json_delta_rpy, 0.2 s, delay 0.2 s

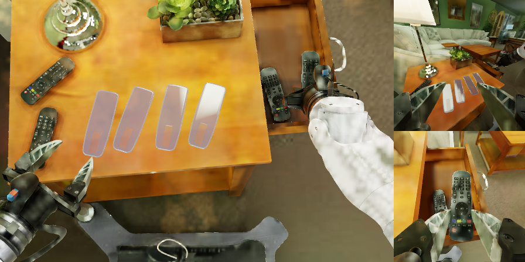R 545 -278 29, 55 -6 -83, -5 -100 3, 42. L 356 217 233, 81 -46 -36, -48 -88 6, 66. Camera 142 -6 1099, 29 -1 -96, -2 -100 0

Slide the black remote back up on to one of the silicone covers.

{"right": {"position": {"x": -21.3, "y": 30.7, "z": 16.0}, "rotation": {"roll": -4.6, "pitch": -10.7, "yaw": 9.2}, "grip": 0.00}, "left": {"position": {"x": -0.2, "y": -21.6, "z": 0.4}, "rotation": {"roll": -3.3, "pitch": 10.7, "yaw": -4.2}}}
